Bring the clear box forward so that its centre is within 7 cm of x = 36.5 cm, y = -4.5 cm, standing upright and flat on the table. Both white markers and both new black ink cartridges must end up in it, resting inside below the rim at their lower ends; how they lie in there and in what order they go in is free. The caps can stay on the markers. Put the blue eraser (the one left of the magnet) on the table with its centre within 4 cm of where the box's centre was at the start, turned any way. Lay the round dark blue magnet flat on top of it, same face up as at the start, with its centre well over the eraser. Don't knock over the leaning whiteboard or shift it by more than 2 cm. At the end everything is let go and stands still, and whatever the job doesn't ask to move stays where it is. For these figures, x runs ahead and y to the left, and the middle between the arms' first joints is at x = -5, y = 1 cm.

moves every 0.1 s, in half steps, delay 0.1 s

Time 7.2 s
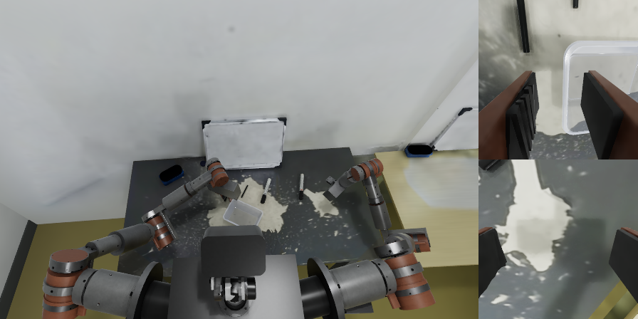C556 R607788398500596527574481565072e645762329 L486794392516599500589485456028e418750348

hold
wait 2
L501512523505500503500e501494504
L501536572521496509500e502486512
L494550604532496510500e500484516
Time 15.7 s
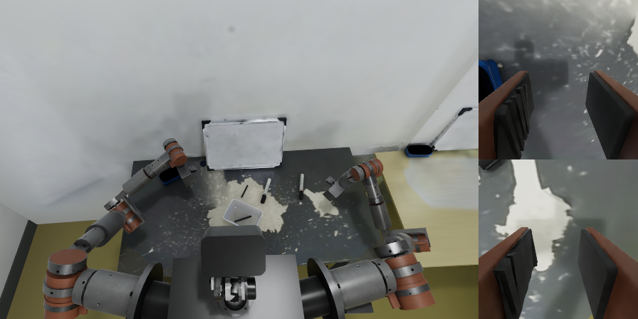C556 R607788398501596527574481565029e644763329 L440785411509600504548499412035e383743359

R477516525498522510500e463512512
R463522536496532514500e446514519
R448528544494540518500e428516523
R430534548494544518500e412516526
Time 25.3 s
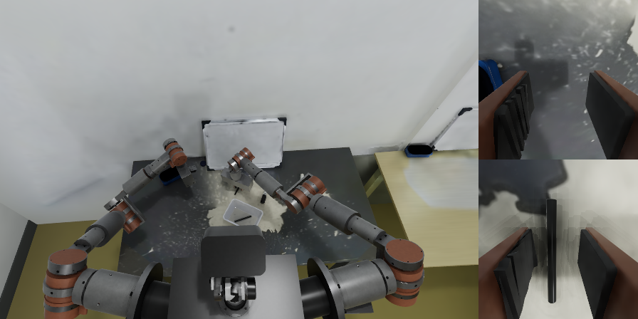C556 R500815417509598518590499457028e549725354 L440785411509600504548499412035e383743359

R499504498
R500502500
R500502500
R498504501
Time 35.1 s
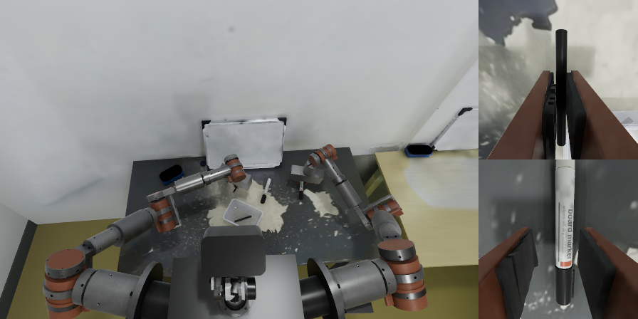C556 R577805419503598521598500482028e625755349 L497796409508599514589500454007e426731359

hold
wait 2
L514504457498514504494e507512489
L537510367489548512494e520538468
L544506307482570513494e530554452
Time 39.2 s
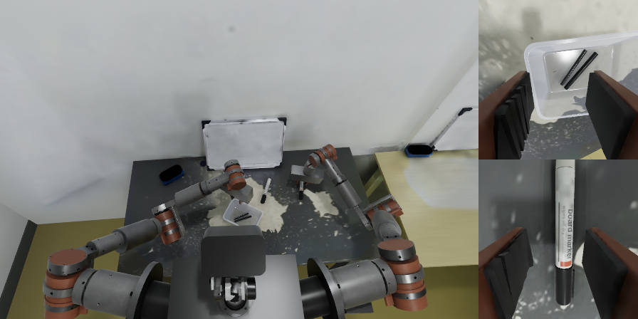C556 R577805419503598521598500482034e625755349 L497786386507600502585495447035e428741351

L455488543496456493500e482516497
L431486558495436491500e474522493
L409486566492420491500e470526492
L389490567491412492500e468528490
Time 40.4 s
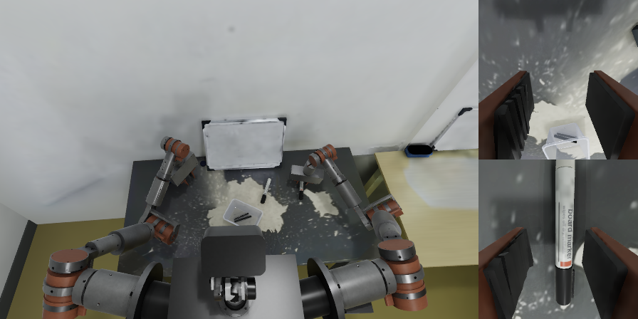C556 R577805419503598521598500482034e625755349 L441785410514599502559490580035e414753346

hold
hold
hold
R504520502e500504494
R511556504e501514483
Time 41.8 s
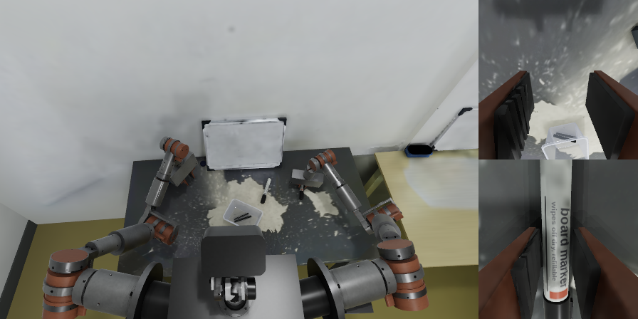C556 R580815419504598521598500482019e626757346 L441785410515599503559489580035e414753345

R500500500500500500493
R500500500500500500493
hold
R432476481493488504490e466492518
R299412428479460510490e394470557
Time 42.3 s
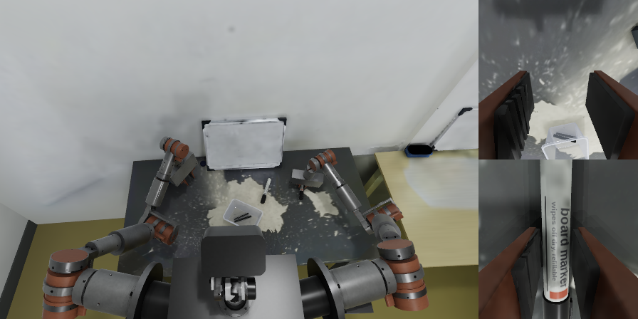C556 R577814418503598519599500484019e623756348 L441785410515599503559489580035e414753345

R229352385476436509490e347442579
R297364404487446506490e374440561
R420436463498478501490e445470525
R485486497
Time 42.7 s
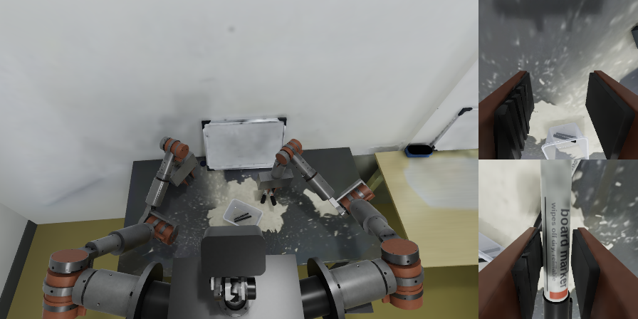C556 R535791399494600505598505519019e601748359 L441785410515599503559489580035e414753345

hold
hold
hold
R457506471496484498490e472496500
R370516408492452494490e408482499
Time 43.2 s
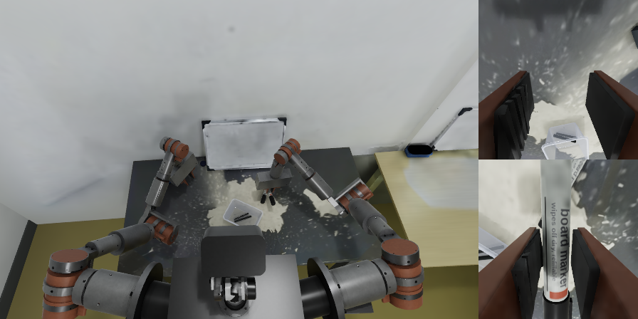C556 R533791398495600504598504521019e597747359 L441785410515599503559489580035e414753345

R323518361494430490490e366470492
R365506386498444491490e389470489
R445500450500476497490e452486493
R491498492
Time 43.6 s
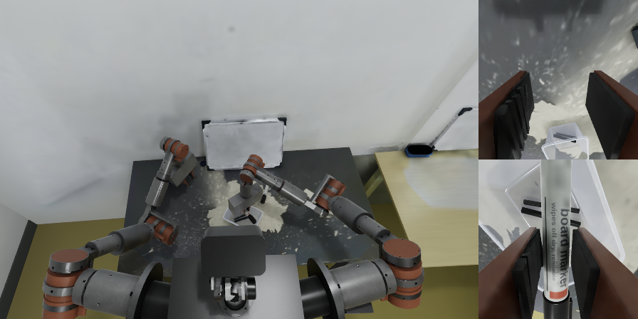C556 R505794375500600499583501556019e577743358 L441785410515599503559489580035e414753345

hold
hold
hold
R496528498e498510491
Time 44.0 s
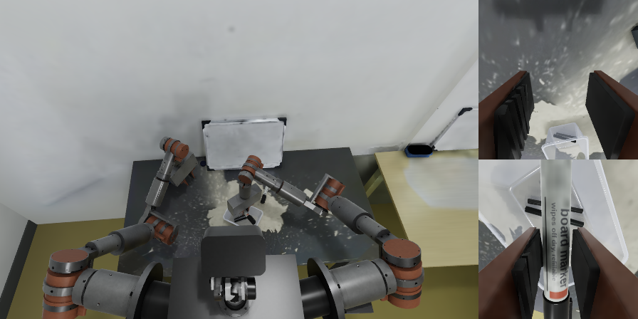C556 R505794375500600499582501557019e577743357 L441785410515599503559489580035e414753345

R493584495e502528477
R497594490500498500490e504532473
R502546490e501516486
R502508496
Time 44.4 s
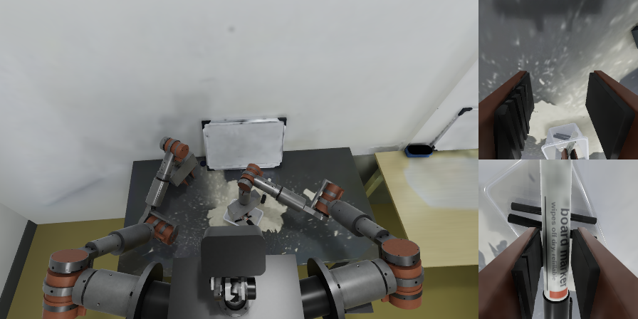C556 R505808375500600500582500558019e578747354 L441785410515599503559489580035e414753345

hold
hold
hold
R498500501500500500517 L500500500500500500537
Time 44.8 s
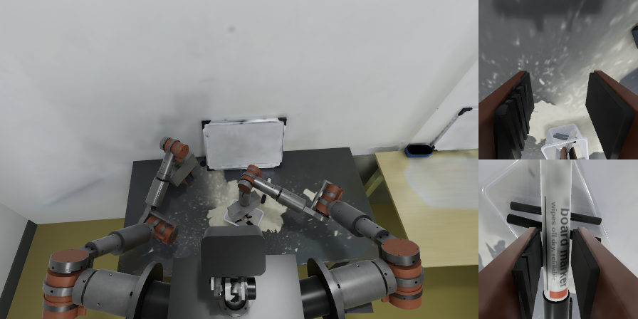C556 R505808374500600500582500558019e578748354 L441785410515599503559489580035e414753345

R500502500500500500517 L500500500500500500537
R500502500500498500505 L500500500498500501516e482500507
Le482500507
L496500501
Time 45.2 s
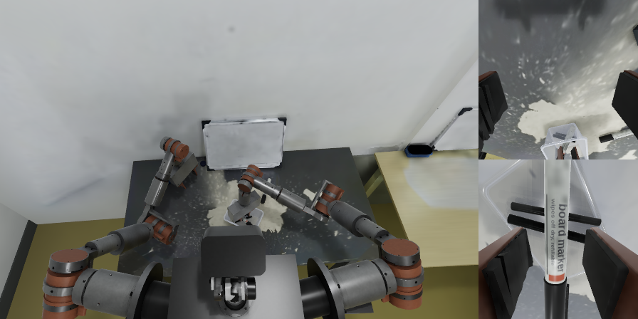C556 R505808374500600500581500558035e578748354 L441785410514599502558490581072e412753346

hold
hold
hold
R492476515504514499500e486494499
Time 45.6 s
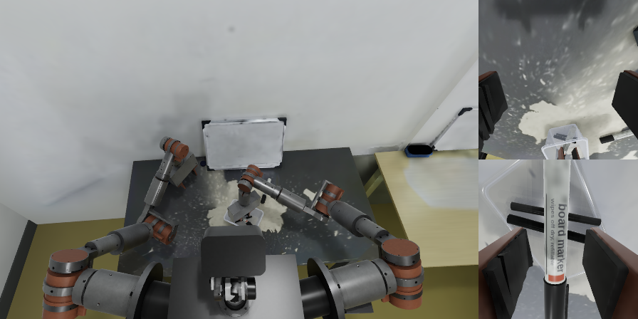C556 R505808374500600500581500558035e577747354 L441785410514599502558490581072e412753346

R483422548513546503500e462486498
R477384566516568507500e449480496
R484406550511554507500e455480496
R493460519504520502500e480490498
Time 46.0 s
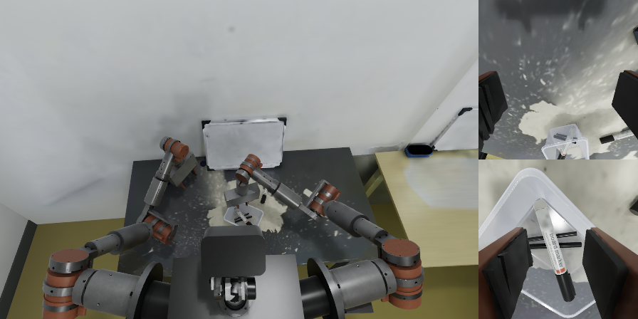C556 R502792384500600509596498527035e571745353 L440785410514599502558490581072e412753346

R498494504
R500500500
hold
hold
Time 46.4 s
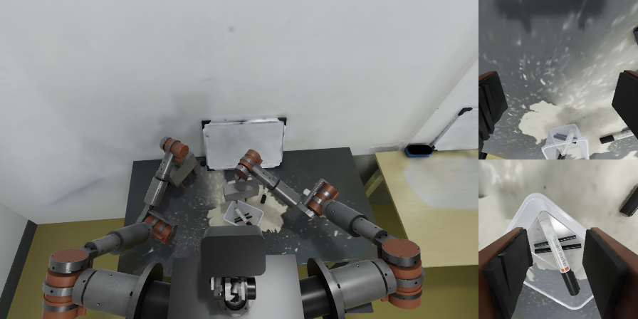C556 R501788386500599510598498521035e570744353 L440785410514599502558490581072e412753346

R528514537503520503500e519514497
R606548617511562507500e557542494
R684574664517590501500e585558486
R674564623513572497500e571546488
R584530547506530498500e533520493
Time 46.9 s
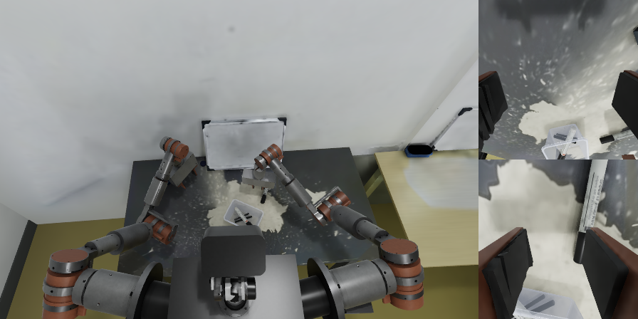C556 R527798410505598519597500475035e579751352 L440785410514599502558490581072e412753346

R515506506
hold
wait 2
R500528500e502508493
R503582500e505522478
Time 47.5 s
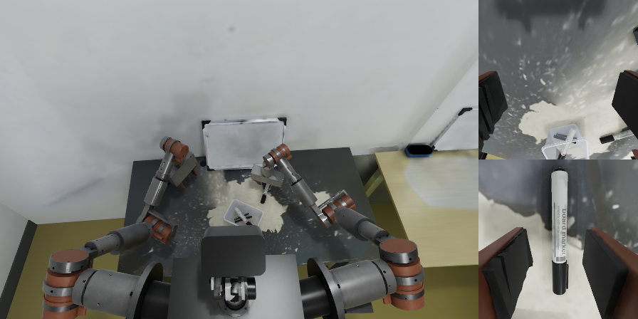C556 R533801414506598520595500468035e583754351 L440785410514599502558490581072e412753346

R506594495e504526473
R506548492e501512486
R502510496
hold
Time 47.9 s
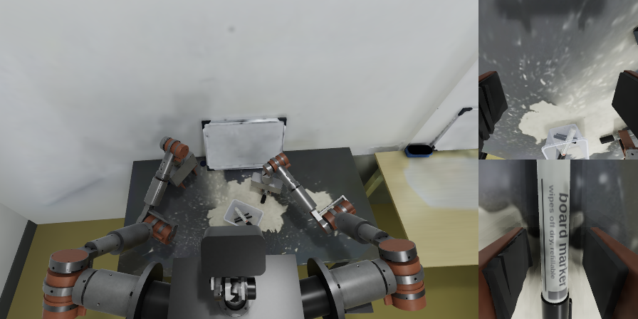C556 R534815413507598519595500468035e584758347 L440785410514599502558490581072e412753346

hold
hold
R500502500500502500476
R500502500500502500476
R500500500500500500492
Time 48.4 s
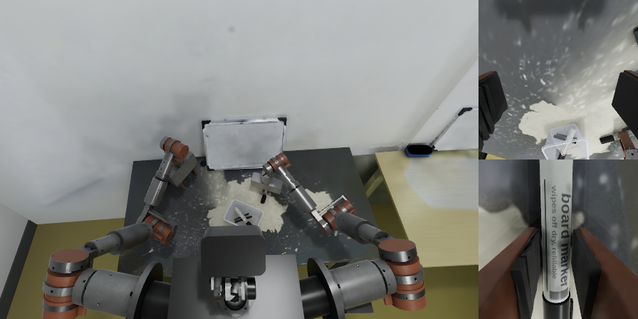C556 R534815413507598519595500468019e584758347 L440785410514599502558490581072e412753346

R502502499500500500492
R502502499500500500493
hold
R471474490496486501490e490486513
R417416463487454503490e471454537
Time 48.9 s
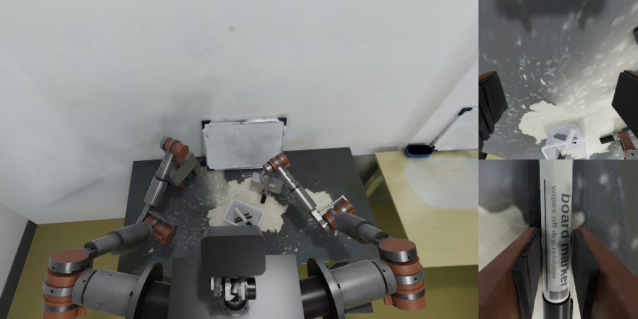C556 R533815412506598519595500469019e583756348 L440785410514599502558490581072e412753346

R389374442484432503490e460432552
R419396453490444501490e467442541
R467452483498476501490e486474517
R494490500
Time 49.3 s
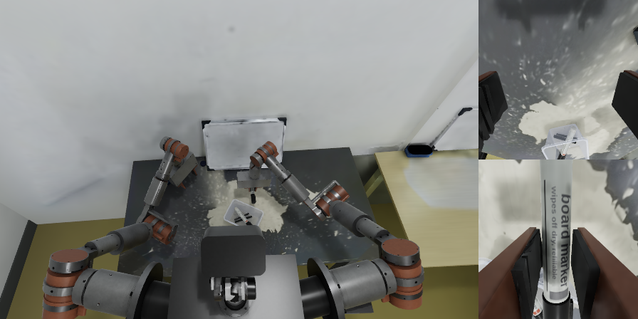C556 R515794403498599511600501508019e577746355 L440785410514599502558490581072e412753346

hold
hold
hold
R479500465496482498490e493498498
R442498384489440496490e485496494
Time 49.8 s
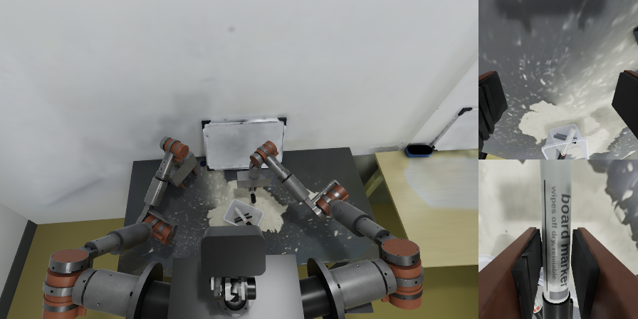C556 R514794402499599510599500511019e576746355 L440785410514599502558490581072e412753346

R431496328484412493490e481496493
R458498360486428493490e483496496
R486498446496470498490e494498500
R499500493
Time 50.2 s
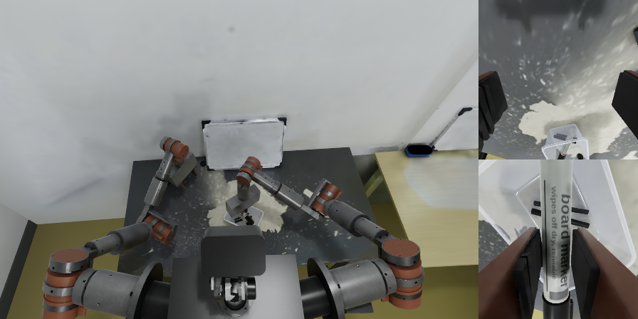C556 R503794373500600499582501558019e574745354 L440785410514599502558490581072e412753346

hold
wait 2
R502524499e503508495
R503566495500498500490e511526483
R505574491500496500490e513528478
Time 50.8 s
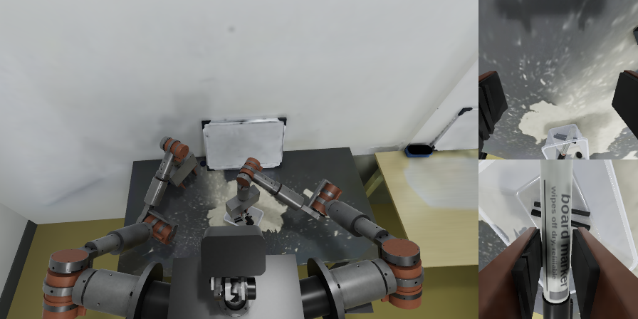C556 R503797374499600500581500559019e574746354 L440785410514599502558490581072e412753346

R505538491e507514489
R502508496
hold
hold
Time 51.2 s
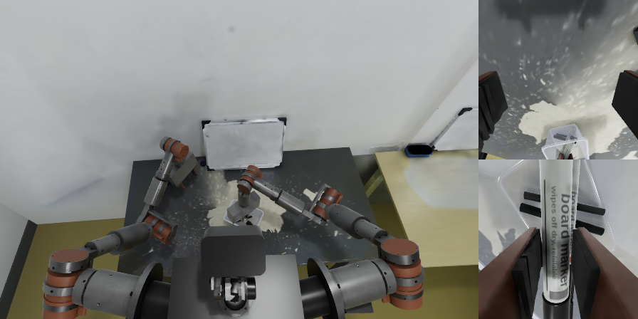C556 R504805372500600500580500560019e576750351 L440785410514599502558490581072e412753346

hold
R500500500500500500517
R501502502500500500517
R500502500500500500505
hold
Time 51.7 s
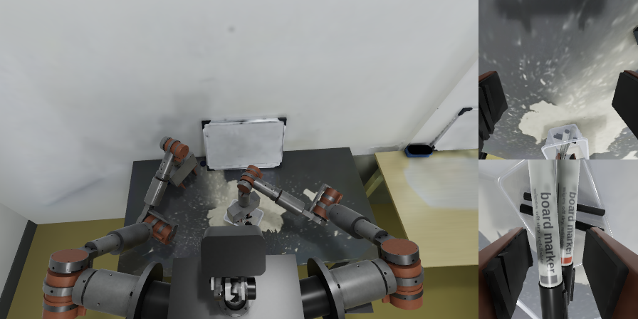C556 R504805372500600500580500560035e576750351 L440785410514599502558490581072e412753346

hold
hold
R500482500e497494505
R500448497e492484512
R497442497e492482515
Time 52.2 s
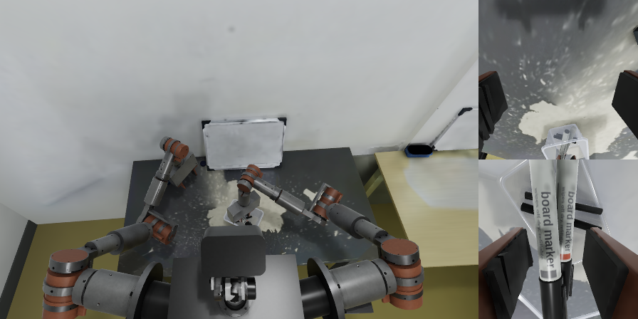C556 R505802372500600500580500560035e576749352 L440785410514599502558490581072e412753346

R497472500e495490507
R498494501
hold
hold
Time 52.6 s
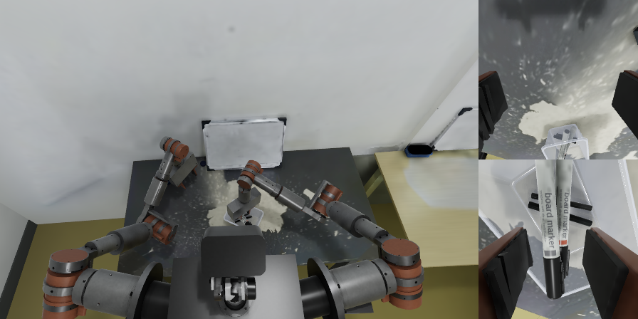C556 R505797372500600500580500560035e577747353 L440785410514599502558490581072e412753346

hold
R520500512497500500500e515504503
R573494538494502502500e557516509
R637486568494502502500e605524514
R683480584e634524510
R697474580503502500500e642518504
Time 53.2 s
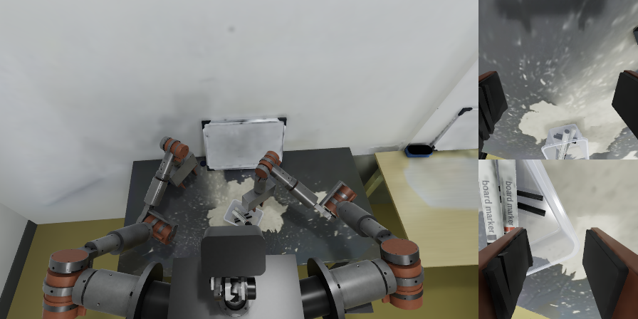C556 R525793382498600497580503560035e590750355 L440785410514599502558490581072e412753346

R678472560506502498500e625508497
R620480535505502496500e581502497
R544492512e531500497
R507500502
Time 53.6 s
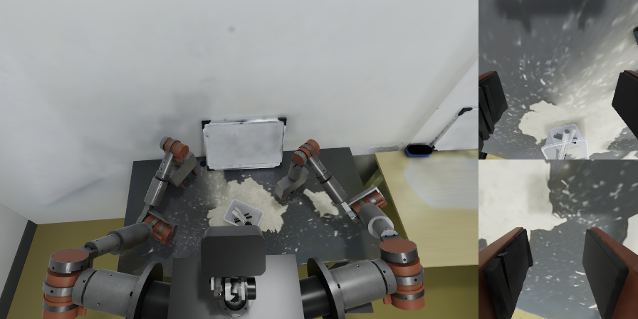C556 R556788393500600500580500560035e612751356 L440785410514599502558490581072e412753346

hold
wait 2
L492502509502492499500e500500500
L474504535500468497500e501494504
L448510559499440496500e505484512
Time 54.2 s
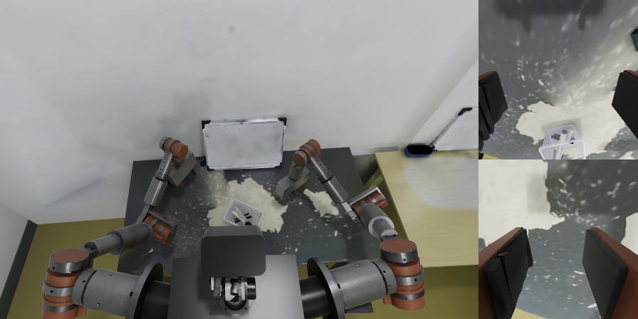C556 R556788393500600500580500559035e612751356 L439785412515599503553490584072e412753346

L427516572498420494500e509480514
L416526571494410492500e511474517
L412534560492408494500e514472517
L422540544491414492500e514474514
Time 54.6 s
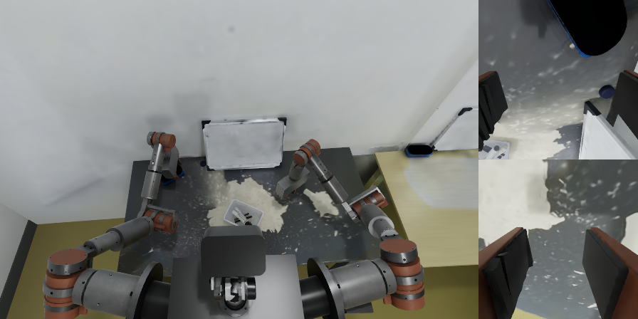C556 R556788393500600500580500559035e612751356 L423791427514599509492492599072e413749349

L439540527491428492500e513476513
L459534513492446494500e512480508
L480520507495470497500e508488506
L494508502497490497500e503494503
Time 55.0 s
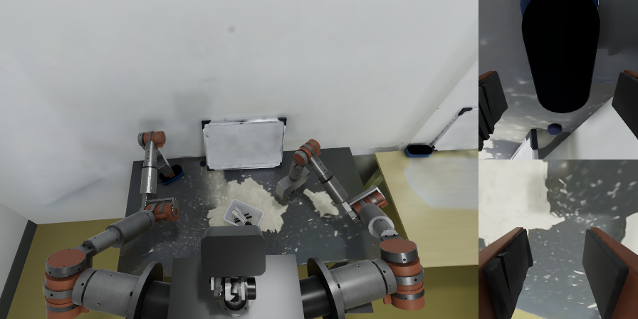C556 R556788393500600500580500559035e612751356 L411798432514598510446499584072e416744351

L500500500
hold
hold
hold
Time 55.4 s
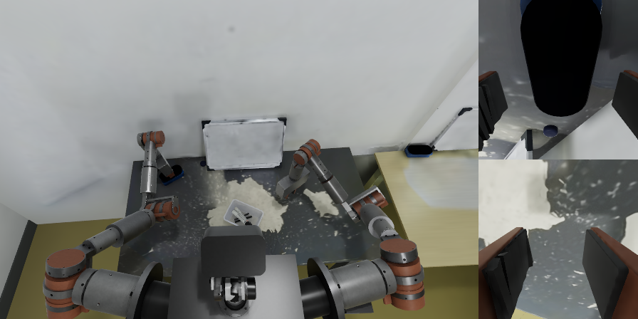C556 R556788393500600500580500559035e612751356 L411799432515598510443500582072e416744352

hold
L497506500500500503500
L496512498500498503500
L499514498
L500516500e480512498
L501514502e477514498
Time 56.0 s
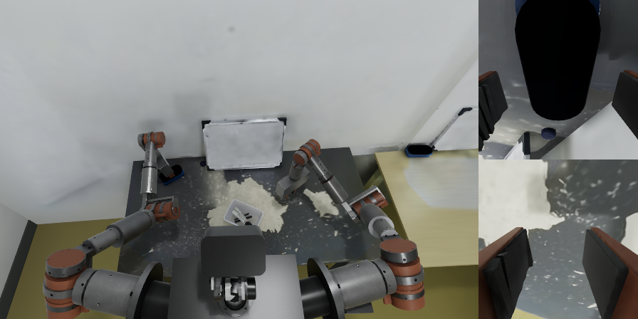C556 R556788393500600500580500559035e612751356 L411801433514598510443499582072e416744351

L500514500
L500512500
L500510500
L501508502
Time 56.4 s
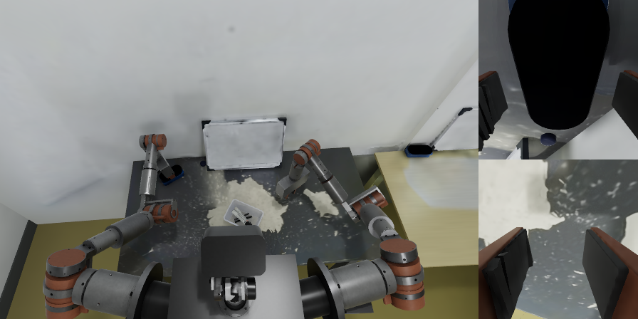C556 R556788393500600500580500559035e612751356 L411803433513599510443499582072e413746351

L503508500e479510500
L502508499e476512499
L497508500
L500506500
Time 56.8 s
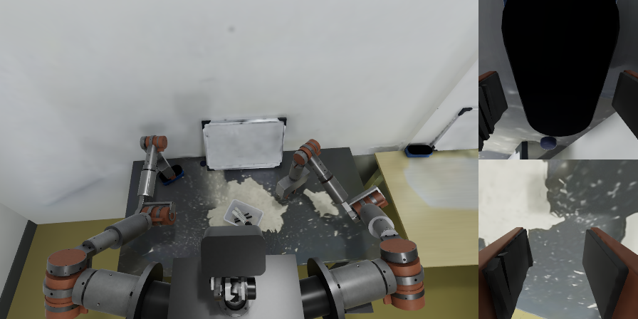C556 R556788393500600500580500559035e612751356 L411805433514599510443499582072e411748351

L501506502
L501506502
Le480506501
L500504500e477508501
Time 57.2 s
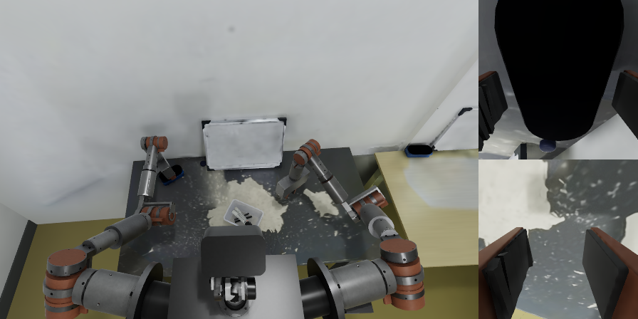C556 R556788393500600500580500559035e612751356 L412806433514599510442499582072e410748350

L497506500
L500506500
L500504500
L502504499
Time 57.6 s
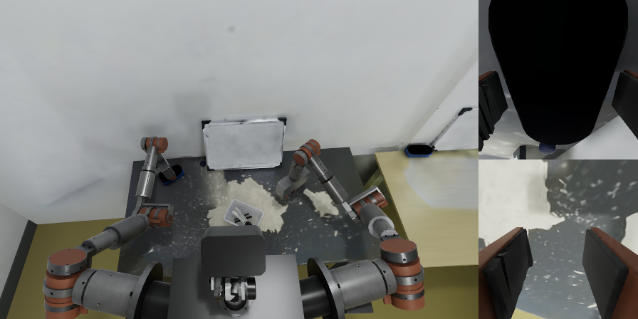C556 R556788393500600500580500559035e612751356 L411807433513599510443499582072e407749350

L501506502e483504501
L501504502e478504502
L497504500
hold
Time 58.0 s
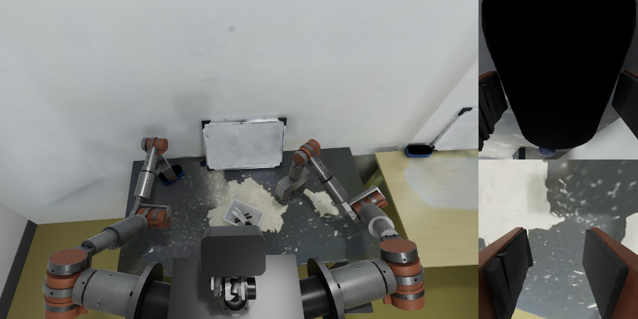C556 R556788393500600500580500559035e612751356 L412808433513599510443499582072e405750350

hold
hold
hold
L500502500500500500481
L500502500500500500481
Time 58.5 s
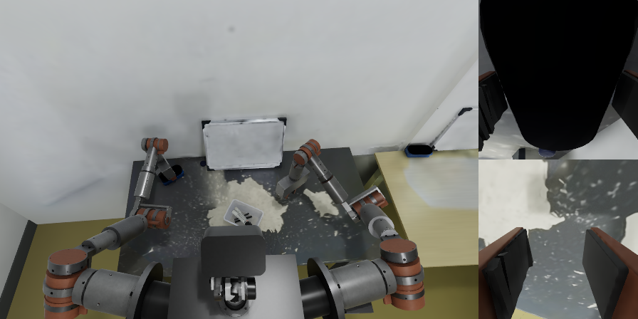C556 R556788393500600500580500559035e612751356 L411808433513599510443499582066e405750350

L500500500500500500493
L500500500500500500493
L500502500500500500493
hold
L563476489499524498490e524490504
L675430463497566500490e569472508
L690422456500572500490e578468505
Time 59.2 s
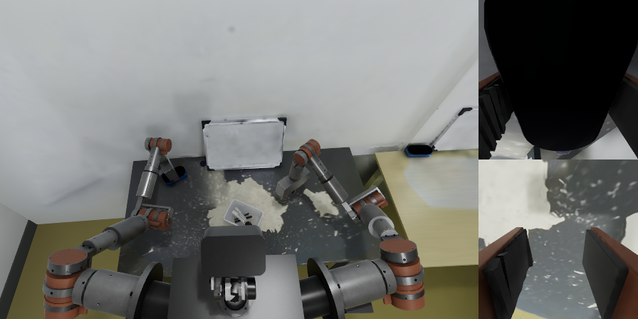C556 R556788393500600500580500559035e612751356 L422805430515599506456501590060e408749350

L591458481502534499490e538484502
L516492497
hold
hold
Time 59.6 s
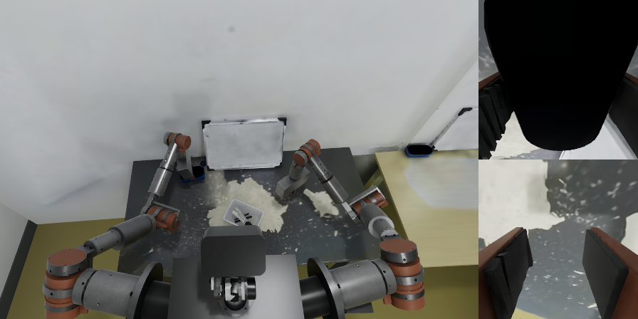C556 R556788393500600500580500559035e612751356 L441796427517598503479500598060e418745351

hold
L557522484500524500504e518502493
L658564443502566499500e550502479
L671568427502572499490e558502475
L582532458500532500490e528500487
L514506491
